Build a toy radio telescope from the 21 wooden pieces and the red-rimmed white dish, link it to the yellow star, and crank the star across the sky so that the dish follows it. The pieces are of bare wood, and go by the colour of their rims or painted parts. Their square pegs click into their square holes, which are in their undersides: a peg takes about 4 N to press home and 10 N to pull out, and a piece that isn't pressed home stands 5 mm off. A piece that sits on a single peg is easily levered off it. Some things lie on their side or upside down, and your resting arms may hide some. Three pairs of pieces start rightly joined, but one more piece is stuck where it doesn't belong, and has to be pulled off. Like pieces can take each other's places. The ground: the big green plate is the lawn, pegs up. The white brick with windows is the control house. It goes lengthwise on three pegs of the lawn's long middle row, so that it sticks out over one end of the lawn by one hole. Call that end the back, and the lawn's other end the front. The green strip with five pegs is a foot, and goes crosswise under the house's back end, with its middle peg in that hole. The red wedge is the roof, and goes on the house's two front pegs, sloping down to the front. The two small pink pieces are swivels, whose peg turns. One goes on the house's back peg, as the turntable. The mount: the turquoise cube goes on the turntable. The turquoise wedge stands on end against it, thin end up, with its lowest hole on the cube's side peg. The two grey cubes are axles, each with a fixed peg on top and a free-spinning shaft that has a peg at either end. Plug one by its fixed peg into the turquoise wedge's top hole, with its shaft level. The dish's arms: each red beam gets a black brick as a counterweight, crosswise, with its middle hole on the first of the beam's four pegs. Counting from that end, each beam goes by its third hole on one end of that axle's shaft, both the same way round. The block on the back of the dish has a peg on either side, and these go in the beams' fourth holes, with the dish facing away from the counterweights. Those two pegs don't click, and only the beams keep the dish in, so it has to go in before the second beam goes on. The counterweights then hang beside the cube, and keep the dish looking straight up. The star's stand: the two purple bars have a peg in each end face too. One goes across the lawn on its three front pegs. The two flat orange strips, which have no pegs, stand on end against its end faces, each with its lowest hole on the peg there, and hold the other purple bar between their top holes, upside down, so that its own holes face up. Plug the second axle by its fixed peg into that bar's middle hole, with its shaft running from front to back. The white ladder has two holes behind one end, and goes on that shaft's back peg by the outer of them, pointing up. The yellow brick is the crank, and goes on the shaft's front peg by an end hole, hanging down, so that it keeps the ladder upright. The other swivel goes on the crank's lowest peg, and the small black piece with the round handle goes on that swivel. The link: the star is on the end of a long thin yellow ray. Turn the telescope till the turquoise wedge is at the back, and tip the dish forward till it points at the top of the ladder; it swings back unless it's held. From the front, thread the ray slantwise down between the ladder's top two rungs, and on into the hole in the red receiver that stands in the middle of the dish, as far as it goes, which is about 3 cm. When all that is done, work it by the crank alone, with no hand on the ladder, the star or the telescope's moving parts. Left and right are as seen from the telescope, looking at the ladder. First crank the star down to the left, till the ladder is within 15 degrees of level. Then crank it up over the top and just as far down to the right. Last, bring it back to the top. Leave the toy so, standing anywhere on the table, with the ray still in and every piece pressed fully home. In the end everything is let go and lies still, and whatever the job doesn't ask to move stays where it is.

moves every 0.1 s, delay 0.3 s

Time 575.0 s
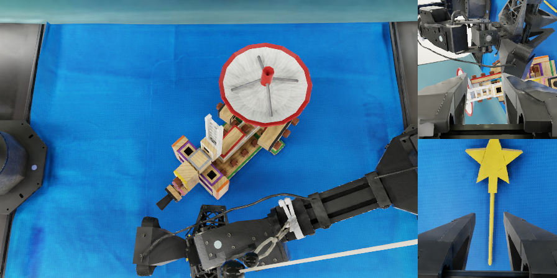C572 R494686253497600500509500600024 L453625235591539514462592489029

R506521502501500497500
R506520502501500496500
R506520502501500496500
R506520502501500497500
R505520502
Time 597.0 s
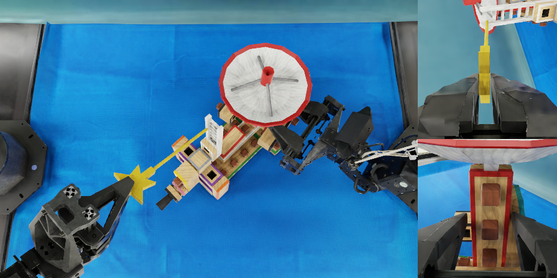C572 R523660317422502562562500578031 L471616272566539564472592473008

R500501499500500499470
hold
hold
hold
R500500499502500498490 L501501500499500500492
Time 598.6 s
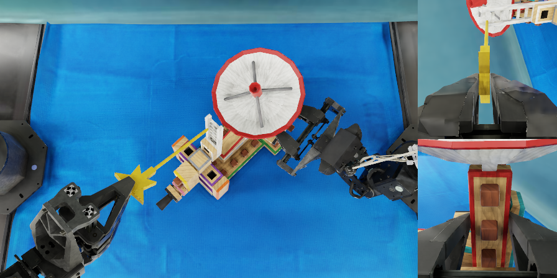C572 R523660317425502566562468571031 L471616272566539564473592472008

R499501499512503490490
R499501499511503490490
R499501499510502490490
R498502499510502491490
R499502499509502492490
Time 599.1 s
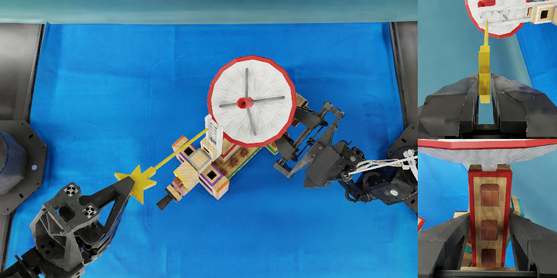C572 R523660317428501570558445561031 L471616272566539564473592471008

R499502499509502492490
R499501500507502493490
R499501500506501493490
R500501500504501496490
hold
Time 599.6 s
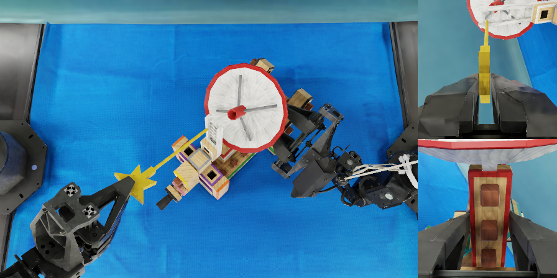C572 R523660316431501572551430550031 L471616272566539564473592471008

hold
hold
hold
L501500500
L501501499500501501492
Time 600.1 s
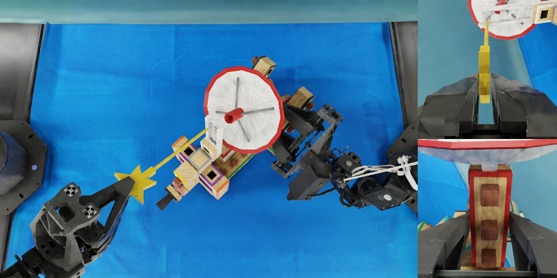C572 R523660316431501572549426547031 L471616272566539564473592472008

L501501499
hold
L502500501
L503501502
L504501503
L504502504
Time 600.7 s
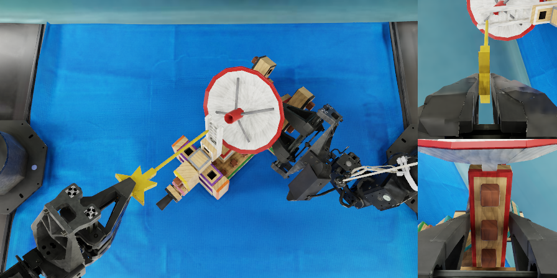C572 R523660316431501573549426547031 L472616271566540564473592471008

L504503504
L504502505
L504502504
L505502504
L505502504
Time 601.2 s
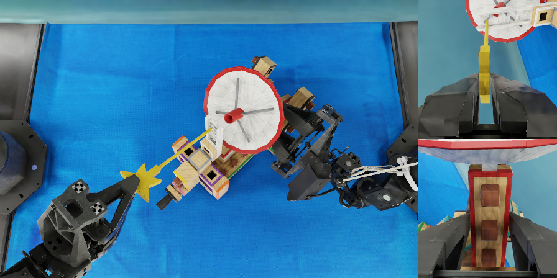C572 R523660316431501573549426547031 L473617273566540564472592471008

L506502505
L506502506
L507503506
L505501505
L503500502
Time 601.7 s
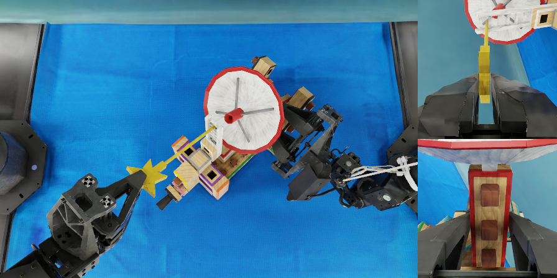C572 R523660316431501573549426547031 L475619275566540564472592471008

hold
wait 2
R500500501499500501490 L502498501499501501492
R501499501498500502490 L503497503498501502492
R501499503498500503490 L505494505496500503492
R502498503498500503490 L505492506494500504492
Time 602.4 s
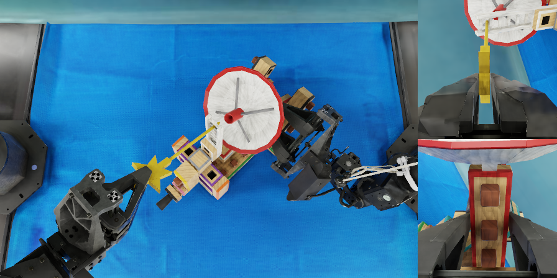C572 R523660316431501573549426547031 L476619276566540564472592472008

R502498504 L506490507492500504492
R502499503 L506489507491500504492
R502499503 L507488507491500504492
R503499503 L507488507491500504492
R503499503 L506489506491500504492
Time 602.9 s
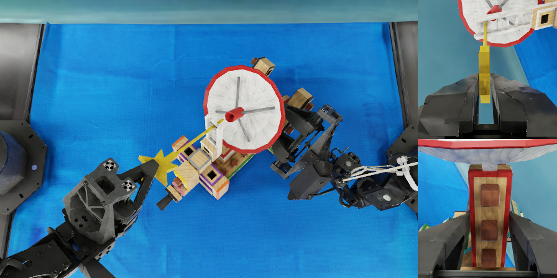C572 R522660316431500572550429549031 L479619279563548561464588468008

R503499503 L506489505491500503492
R502499502 L505490503493500501492
R501499502 L505491503494500502492
R501499502 L506492502494501502492
L505493502495500501493
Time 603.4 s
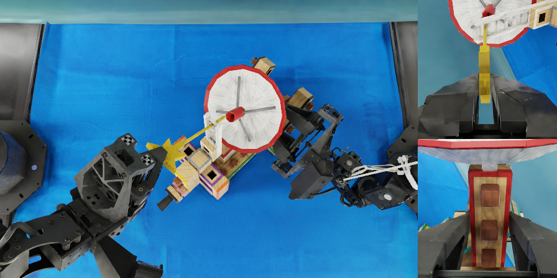C572 R523660316431500572550429549031 L481617282558559557457581460008

L505494502495500501492
L505493501495500502492
L504493501496500501492
L502494500497500499492
L501495498
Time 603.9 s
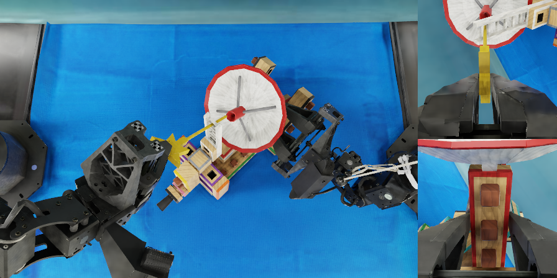C572 R523660316431500572550429549031 L483616283555564554453577456008

L501494498
L501494498
L501494498
L502495498
L501496499
L500497499
L500498500
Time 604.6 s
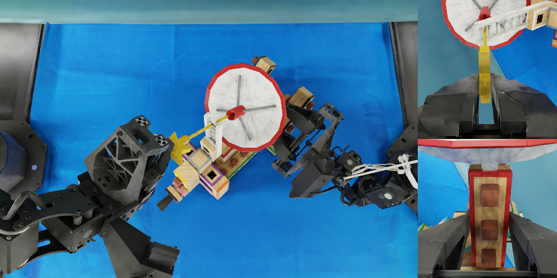C572 R523660317431500572551429549031 L483615283555565553453576454008

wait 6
L498501501501501499492
L497504503501502498492
L497504503502502497492
L498505503
L500505503
L500505504
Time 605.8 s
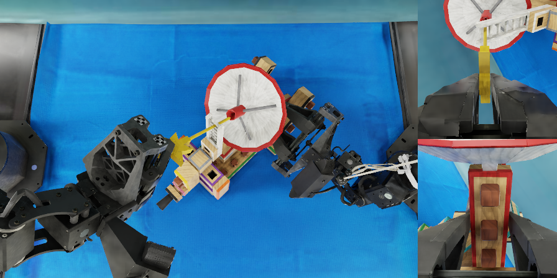C572 R523660317431500572551429549031 L483615283557564551455577455008

L501506504
L501506505
L501507506
L502508507
L502509507
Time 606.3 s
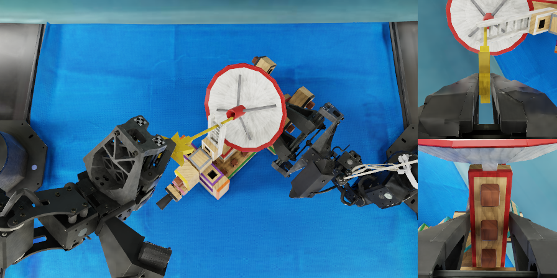C572 R523660317431500572551429549031 L484616284559563551455578456008

L502510507
L503511507
L503511508
L500500500500500500492
L500500500
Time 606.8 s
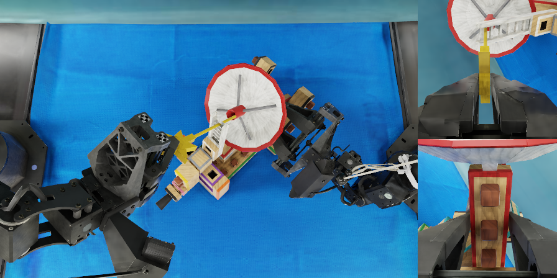C572 R523660317431500572551429549031 L485616285560562551456578456008

hold
hold
hold
hold
L500500499
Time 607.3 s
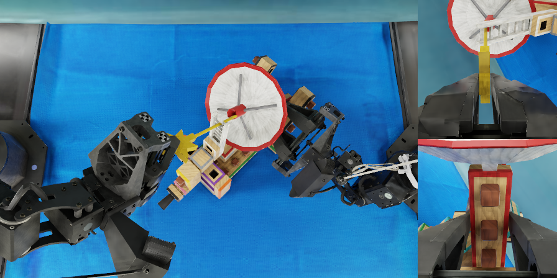C572 R523660317431500573551429549031 L485616285560562550456578456008

L498499498
L500498495501498502492
L503497494501496504492
L504497493501495504492
L506498494501495505492
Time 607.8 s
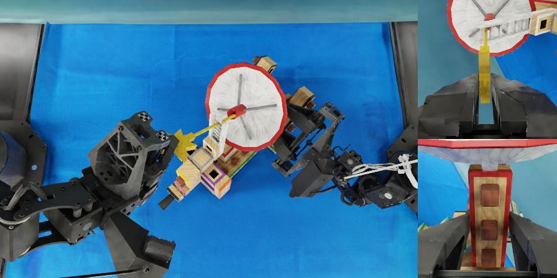C572 R523660317431500573551429549031 L485616285558563551456578455008

L507499494501494506492
L506500495501495506492
L504501497501497504492
L502502498
L501502499
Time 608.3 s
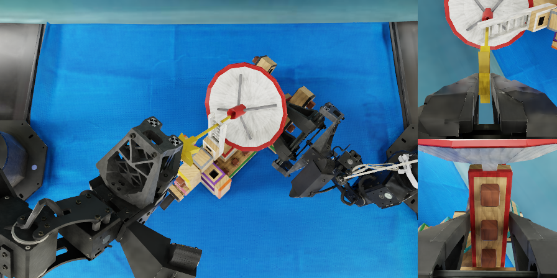C572 R523660317431500572551429549031 L487614283549567557455575451008

L501502499
L501502499
L501503499
L500502499
hold
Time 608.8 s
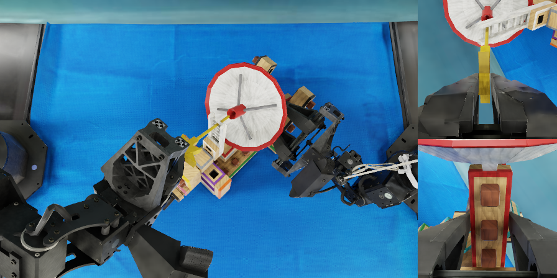C572 R523660317431500572551429549031 L487614282547567557454574451008

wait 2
L498503500502502498492
L496505501502503497492
L494506502502504496492
L494502502501502496492
L496502503
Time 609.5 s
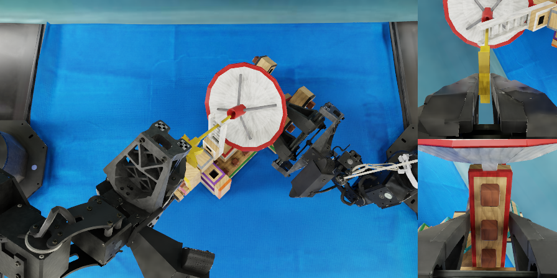C572 R523660317431500572551429549031 L487616283549565558454576454008

L498502503
L499502504
L498503505
L499502506
L499503506
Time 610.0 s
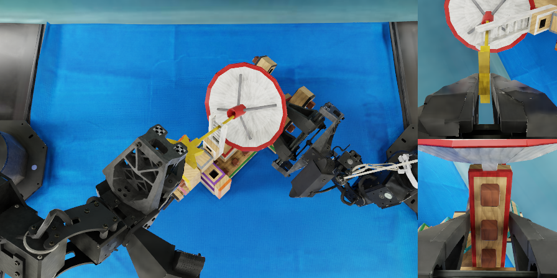C572 R523660317431500572551429549031 L487617283552563558455578456008

L500503506
L499502505
L498501503
L498501503
L497501502
